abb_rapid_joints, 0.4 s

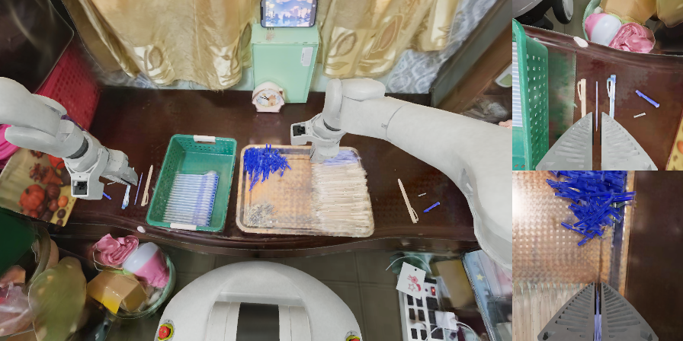R joints 36 -15 -124 -49 34 -22 51, 658 -152 17, 16 1 -99, 98 7 16, 7. L joints -61 46 153 -74 42 -43 -11, 535 405 47, 14 0 -99, -6 100 0, 12. Camera 241 -4 722, 46 5 -89, 6 -100 -2
T_ROB_R: MoveAbsJ [36.3,-15.0,-123.9,-48.6,34.4,-22.3,50.6], vmax, fine, tool0;
T_ROB_R: g_MoveTo 6.9;
T_ROB_L: MoveAbsJ [-61.2,46.1,152.9,-73.9,41.7,-43.1,-11.3], vmax, fine, tool0;
T_ROB_L: g_MoveTo 12.0;

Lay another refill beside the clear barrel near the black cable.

T_ROB_R: g_MoveTo 0.0;
T_ROB_L: g_MoveTo 13.3;
